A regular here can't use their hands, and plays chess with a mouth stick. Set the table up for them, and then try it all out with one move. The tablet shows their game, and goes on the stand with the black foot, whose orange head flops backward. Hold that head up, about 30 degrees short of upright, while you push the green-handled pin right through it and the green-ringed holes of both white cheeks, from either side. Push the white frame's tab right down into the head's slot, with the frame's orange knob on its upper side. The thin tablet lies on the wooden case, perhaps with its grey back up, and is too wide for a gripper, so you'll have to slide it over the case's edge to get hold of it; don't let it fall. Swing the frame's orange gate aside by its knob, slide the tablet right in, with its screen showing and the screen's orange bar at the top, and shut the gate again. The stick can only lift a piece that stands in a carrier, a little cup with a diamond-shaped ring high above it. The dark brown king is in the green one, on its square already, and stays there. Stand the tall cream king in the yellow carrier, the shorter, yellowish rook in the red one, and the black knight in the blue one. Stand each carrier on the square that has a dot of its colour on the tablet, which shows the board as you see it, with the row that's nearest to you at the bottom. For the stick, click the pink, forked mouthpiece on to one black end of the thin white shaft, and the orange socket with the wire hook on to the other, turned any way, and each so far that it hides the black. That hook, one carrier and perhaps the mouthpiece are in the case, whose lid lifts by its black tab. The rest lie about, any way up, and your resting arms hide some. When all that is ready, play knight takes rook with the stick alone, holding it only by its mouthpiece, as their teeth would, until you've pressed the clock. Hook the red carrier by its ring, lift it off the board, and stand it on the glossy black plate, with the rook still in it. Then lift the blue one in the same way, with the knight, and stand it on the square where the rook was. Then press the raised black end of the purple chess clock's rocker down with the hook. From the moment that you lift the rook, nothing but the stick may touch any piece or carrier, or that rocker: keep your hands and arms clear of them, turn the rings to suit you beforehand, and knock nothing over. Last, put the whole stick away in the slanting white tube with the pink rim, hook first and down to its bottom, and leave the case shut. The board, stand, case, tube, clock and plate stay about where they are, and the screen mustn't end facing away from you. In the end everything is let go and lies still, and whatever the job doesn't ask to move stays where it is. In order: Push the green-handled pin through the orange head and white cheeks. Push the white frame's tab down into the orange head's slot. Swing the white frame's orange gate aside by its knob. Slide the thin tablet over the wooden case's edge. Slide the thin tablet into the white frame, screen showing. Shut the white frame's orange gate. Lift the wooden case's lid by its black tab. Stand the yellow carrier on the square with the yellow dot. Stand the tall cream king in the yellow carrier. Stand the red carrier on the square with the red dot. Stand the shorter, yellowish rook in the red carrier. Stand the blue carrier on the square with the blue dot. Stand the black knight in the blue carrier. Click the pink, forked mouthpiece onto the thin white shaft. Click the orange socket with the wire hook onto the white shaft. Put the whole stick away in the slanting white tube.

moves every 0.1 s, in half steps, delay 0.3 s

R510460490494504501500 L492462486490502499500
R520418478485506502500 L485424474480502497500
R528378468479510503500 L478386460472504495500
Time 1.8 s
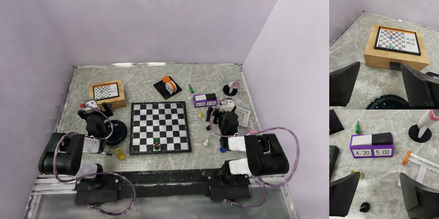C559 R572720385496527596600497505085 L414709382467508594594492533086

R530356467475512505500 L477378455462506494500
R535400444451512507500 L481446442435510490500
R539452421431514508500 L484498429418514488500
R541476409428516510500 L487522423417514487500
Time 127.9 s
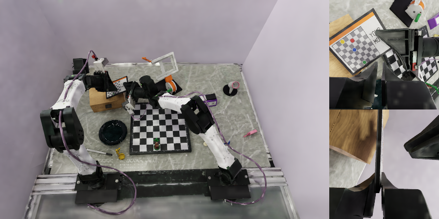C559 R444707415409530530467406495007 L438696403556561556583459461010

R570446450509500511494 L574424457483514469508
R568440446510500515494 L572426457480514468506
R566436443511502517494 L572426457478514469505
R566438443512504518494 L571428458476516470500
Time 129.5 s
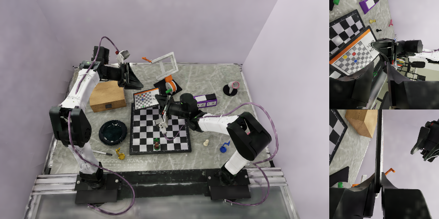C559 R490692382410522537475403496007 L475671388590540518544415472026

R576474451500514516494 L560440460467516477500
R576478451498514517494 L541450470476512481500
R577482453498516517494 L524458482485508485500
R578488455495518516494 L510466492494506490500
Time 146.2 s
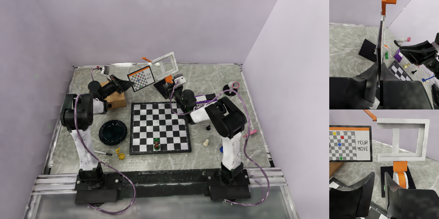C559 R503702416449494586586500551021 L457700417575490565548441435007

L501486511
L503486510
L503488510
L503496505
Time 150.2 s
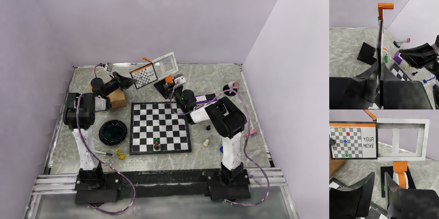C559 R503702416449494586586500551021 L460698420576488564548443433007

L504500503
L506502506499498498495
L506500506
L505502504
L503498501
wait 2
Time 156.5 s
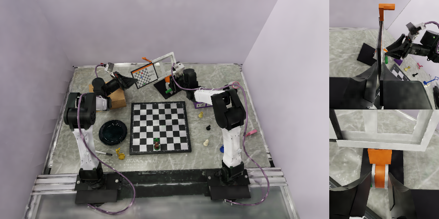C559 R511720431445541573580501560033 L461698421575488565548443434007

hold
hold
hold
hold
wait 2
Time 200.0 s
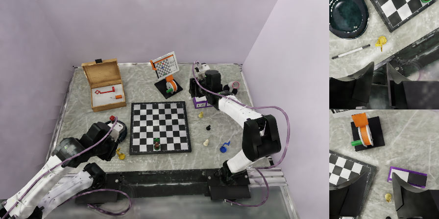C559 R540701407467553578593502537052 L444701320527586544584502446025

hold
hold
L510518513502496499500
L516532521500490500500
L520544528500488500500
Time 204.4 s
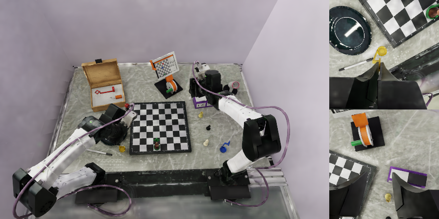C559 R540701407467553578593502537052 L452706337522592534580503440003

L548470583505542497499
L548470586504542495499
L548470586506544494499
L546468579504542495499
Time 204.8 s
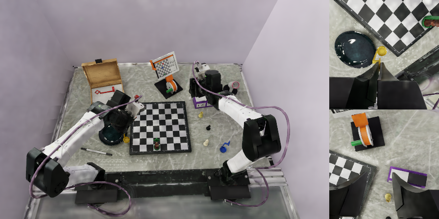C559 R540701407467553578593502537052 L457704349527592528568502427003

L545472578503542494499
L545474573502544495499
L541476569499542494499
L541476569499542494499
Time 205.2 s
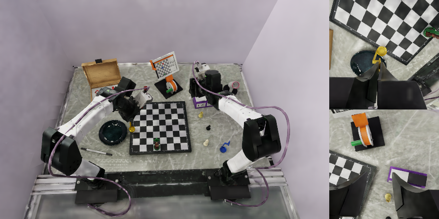C559 R540701407467553578593502537052 L464703363532592524554503416003

L540478565498542492499
L540478560498540492499
L540478560497542490499
L542480559497542490499
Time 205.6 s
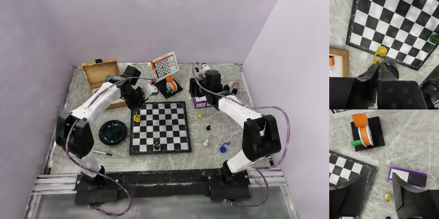C559 R540701407467553578593502537052 L470701377538590519538503408003

L540480556497540490499
L533492543497536490499
L526502527495532491499
L521508513493528492499
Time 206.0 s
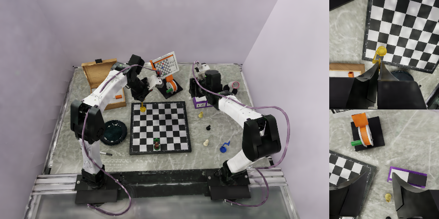C559 R540701407467553578593502537052 L476700390544589513522504402003

L519506510493522492499
L515500503494516494499
L512500493494512494499
L507502487495508496499
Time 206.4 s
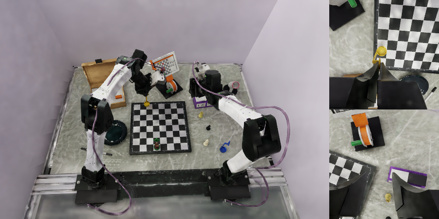C559 R540701407467553578593502537052 L480702398548587508508504400003

L507504487495506496499
L506510485494504497499
L507512487495502496499
L508512489495502496499
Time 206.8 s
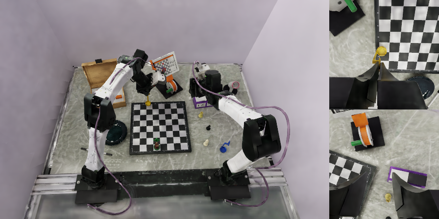C559 R540701407467553578593502537052 L481704400549587505504504400003

L507506492497502495499
L509492495499502494499
L509488495499502494499
L508488493499502494499
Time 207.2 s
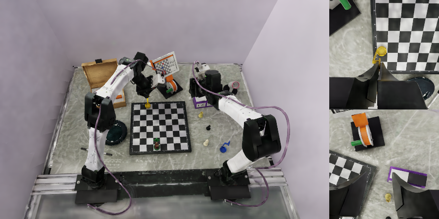C559 R540701407467553578593502537052 L481708399549587503503502400003

L507488492499502494499
L507488492499502494499
L506488490
L503488494
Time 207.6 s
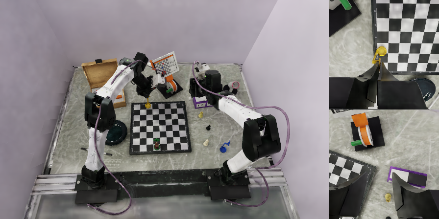C559 R540701407467553578593502537052 L481708399549587504503502400003

L502488495
L500488496
L498490497
L498490497
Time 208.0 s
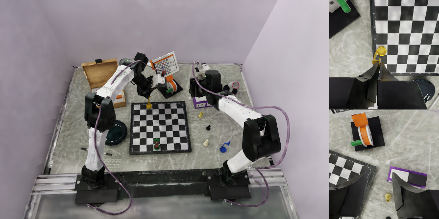C559 R540701407467553578593502537052 L482708399551586503503501400003

L498492497
L498494497
hold
L498504497
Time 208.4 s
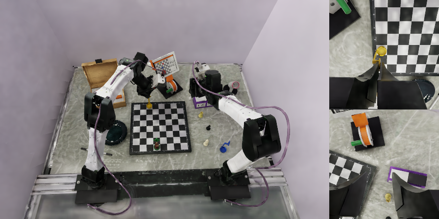C559 R540701407467553578593502537052 L482707399552586503502502400003

L498504497
L499504498
hold
hold
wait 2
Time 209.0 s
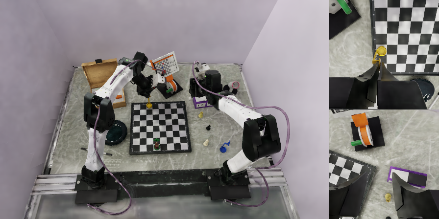C559 R540701407467553578593502537052 L482706398552586503502502400003

hold
L503506501
L509510500500498504499
L509510500
L510514501
L506520506501496506499
L505518504501496506499
L506518506501496506499
L506516506503496505499
L507514508503496505499
L508514507503498505499
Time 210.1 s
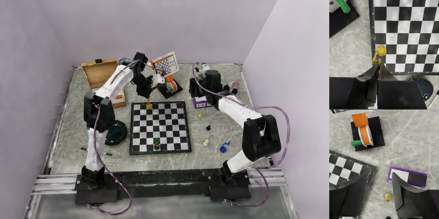C559 R540701407467553578593502537052 L482707398551586502503501400003

L509508509
L508508507
L506508506
L502508508
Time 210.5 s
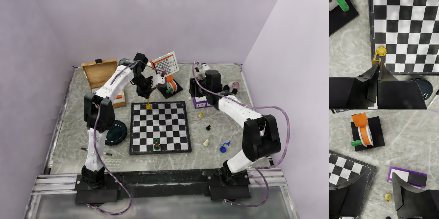C559 R540701407467553578593502537052 L482708398550587503504501400003

L498508505
L499506503
L499506503
L500506500
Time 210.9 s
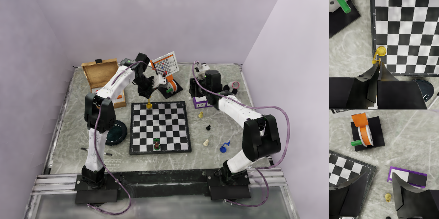C559 R540701407467553578593502537052 L483708398549587504504503400003

L500504500
hold
hold
L500504500
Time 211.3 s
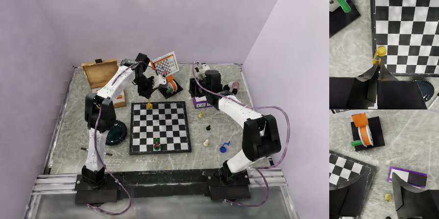C559 R540701407467553578593502537052 L483708398549587504504503400003

L500506500
L500506500499500498520
L500506500499500498520
L500506500499500498517
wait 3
L500498496
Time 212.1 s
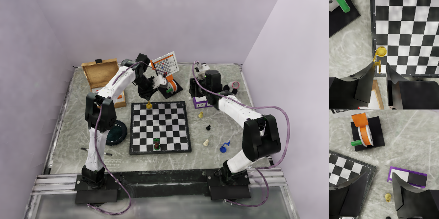C559 R540701407467553578593502537052 L483709399549587504504502400021

L500498496
L502496495
L501496493
L501496493
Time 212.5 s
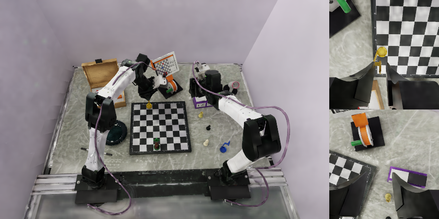C559 R540701407467553578593502537052 L483710399549587504504503400021

L499496494
L499496494
L499498494
L499498494
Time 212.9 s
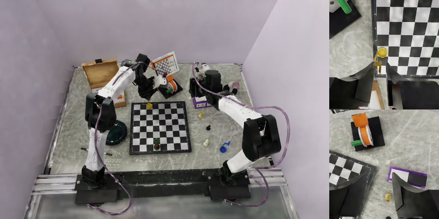C559 R540701407467553578593502537052 L483710399549587505504503400021

L499498494
L500498496
L501498497
L499498498
hold
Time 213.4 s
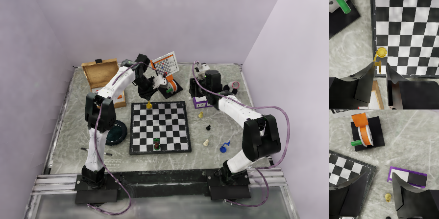C559 R540701407467553578593502537052 L483709399549587504504503400021

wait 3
R523492483495506498500 L490482499
R547482465492514498500 L482466501
R558478456489516497500 L479456503500498500500
R572466444489522497500 L474442510
R577468437486524496500 L469434515508498498500
R571484438482524496500 L471440514506498499500
R574492431479524496500 L498456497506508494500
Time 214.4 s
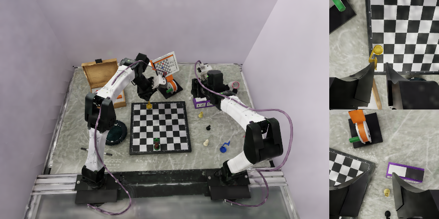C559 R544698404470555578594502534052 L482707396549587501504499400021

R576492430477526496500 L528472480504516491500
R572490435480524497500 L542486472503520489500
R572482435482524496500 L558496465503522485500
R570476436483524498500 L575502458504526482500
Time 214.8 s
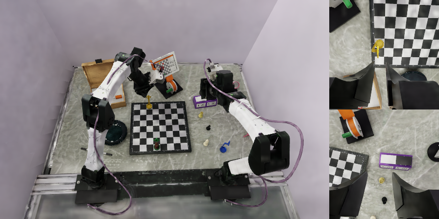C559 R554694397479559578597502525052 L479699396550587502504499400021

R569474439485524497500 L582506462507526480500
R569466439486524499500 L588506469510528476500
R570464436486524499500 L589508476512526473500
R566466438486524499500 L587506479512526473500
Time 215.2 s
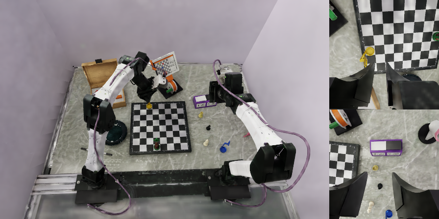C559 R565692389488565575599502514052 L485702389553584492495494400021

R545478452488516500500 L590506477512526473505
R523488467490510499500 L595504477511526471505
R508494477493504499500 L592504476510526472500
R503494485 L592510472508526473500
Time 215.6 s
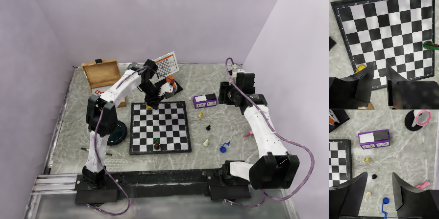C559 R575687382497569572600502502052 L496706381558580483483491402022

R502490492 L594514471508526473500
R503488494 L589522471504526475500
R503488496 L593528469502526474505
R503492496 L594536468500526475505
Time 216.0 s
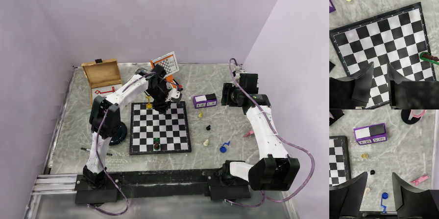C559 R577688380499572570600502500052 L507707374563574476470494405026

R503496496 L591542470498524476500
R501498497 L592544467498526476500
L593540466498526476500
L590538468498524476500
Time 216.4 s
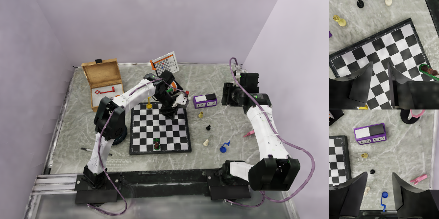C559 R577687379499572569600501500052 L519709367566567467459496409030

L594532468499526473500
L598524471501526472500
L596516474501524472500
L575512483503518476500
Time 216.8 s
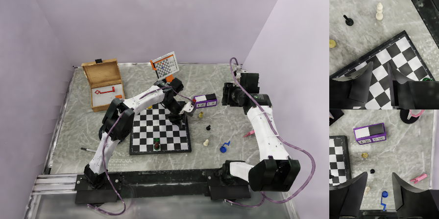C559 R578686379500572570600501499052 L529716359565561456448493415030

L565512485502516478500
L556512490502512478500
L556512494503512480500
L552514491502512483500
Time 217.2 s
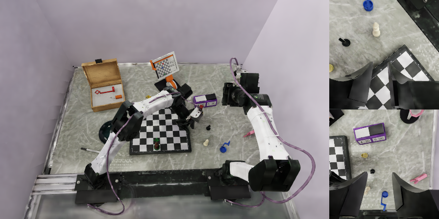C559 R578686379500572570600501499052 L539719353565555447439495421030

L549512493502512483500
L543510495501510486500
L537510493502508487500
L536512494500508488500
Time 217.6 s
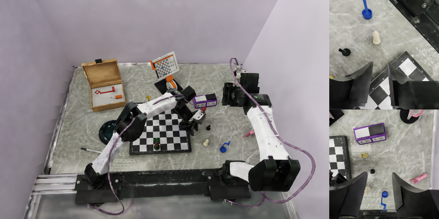C559 R578686379500572570600501499052 L544720351565551444436497423030

L534514490500508488500
L533514493500508488500
L526512497501506490500
L524508503504504491500
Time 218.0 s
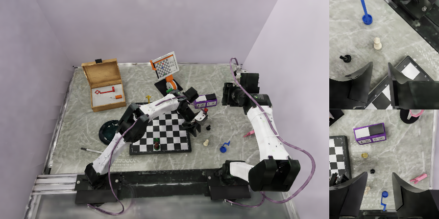C559 R578686379500572570600501499052 L547720350565549442434499425030

L521506504504504491500
L521506504504504491500
L521506504504504491500
L517508502503502494500
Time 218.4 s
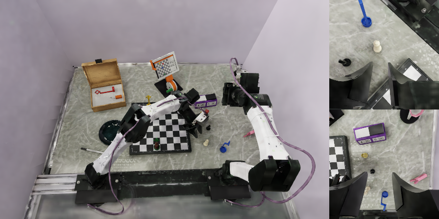C559 R578686379500572570600501499052 L548721349564547440432499426030

L512508500
L508502502
L504500503
hold
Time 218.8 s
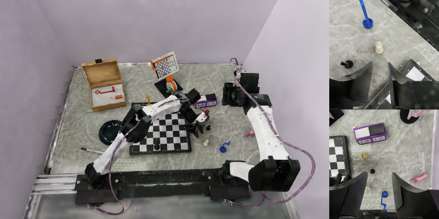C559 R578686379500572570600501499052 L550722349565547440432501427030

hold
L497504499
L497504499
L496504500
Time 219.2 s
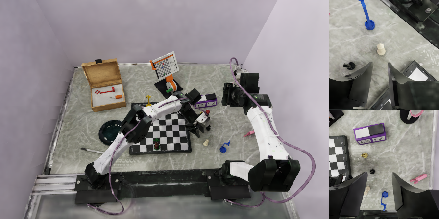C559 R578686379500572570600501499052 L551722349566546440431504427030

L496504500
L496504500
L495504498
L495504498
L511512487
L524516477
L535518472498498501500
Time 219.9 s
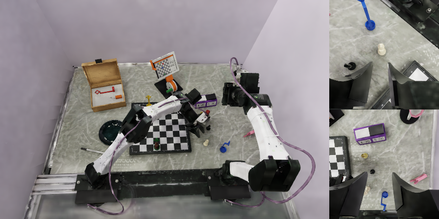C559 R578686379500572570600501499052 L551722349566546440431504427030

L532516475
L528516480
L524516489
L520518491
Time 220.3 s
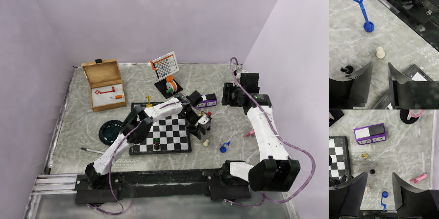C559 R578686379500572570600501499052 L553723346565546440431502427030

L517516493
L518514492
L518516492
L517518493
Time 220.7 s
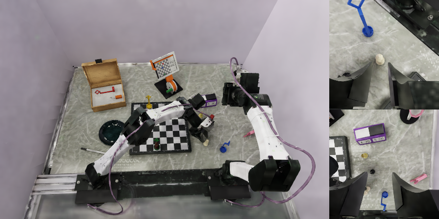C559 R578686379500572570600501499052 L556725344566545439432502427030

L518518492
L517516493505496502500
L511514496505496502500
L507512501505496502500
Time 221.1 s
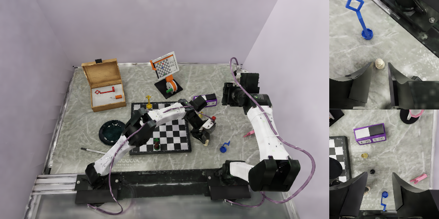C559 R578686379500572570600501499052 L558726342566544439431502427030

L508504507507496501500
L508498510507496501500
L507498508507498501500
L507500508507498501500
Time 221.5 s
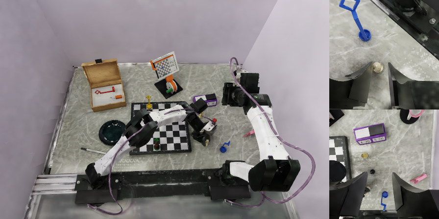C559 R578686379500572570600501499052 L559728340565544438431500427030

L506498506507498501470
L505496504504500500470
L505494504503500498480
L504494503503500498489
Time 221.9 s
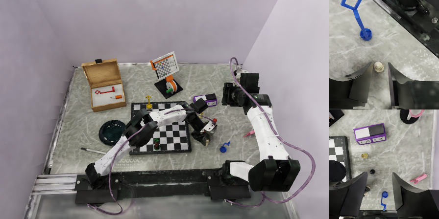C559 R578686379500572570600501499052 L559728341566545440432501427025

L503494501502500499489
L503494501501500497489
L503494501
L501494502
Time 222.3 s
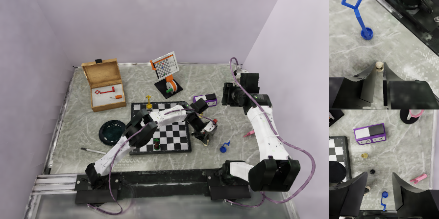C559 R578686379500572570600501499052 L559729341566546441432502426013

L501494502
L500496500
L500496500
L500496500
L499496498
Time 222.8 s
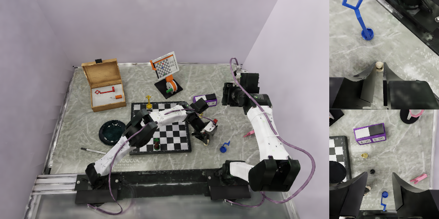C559 R578686379500572570600501499052 L560728341566546441432502426013

L497496499
L497498499
L497498499
L496498497
L497498499
L497498499
L499496498
L499496498
L497482499
L497468499
L488444507500494504490
L478420514504486507490
L464422527507474512490
L450442534512464518490
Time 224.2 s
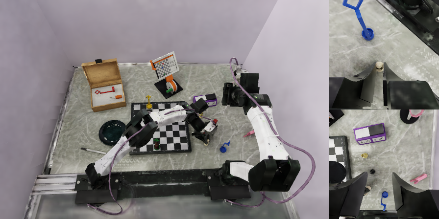C559 R578686379500572570600501499052 L560728341566546441433502426013

L440476545514454524490
L441502558516448528490
L443514566517444527490
L445510570518444524490
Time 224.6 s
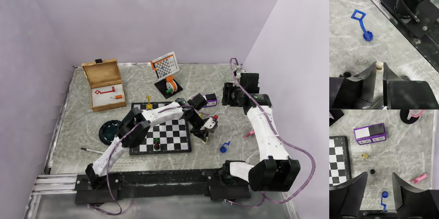C559 R578686379500572570600501499052 L555717341568550447439500421013

L446504571521442521490
L448494572521442518490
L448494572522440515490
L448494572521438513490
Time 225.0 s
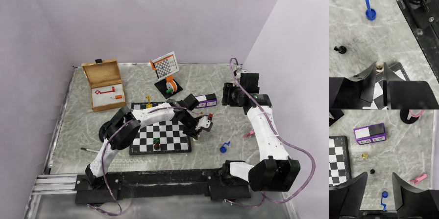C559 R578686379500572570600501499052 L546718344570561462455496411013

L447496573520438512490
L446496576519436510490
L446494576520436507490
L445494574519434505490
